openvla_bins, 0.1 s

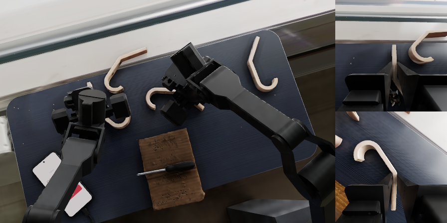R 42 -49 921, -27 2 96, 61 -77 19, 8. L -201 -27 915, -18 -48 86, 96 -26 6, 7. Camera 904, 0 -24 -97

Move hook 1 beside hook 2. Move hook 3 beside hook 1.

128 128 128 128 128 128 0 128 128 127 128 128 128 0
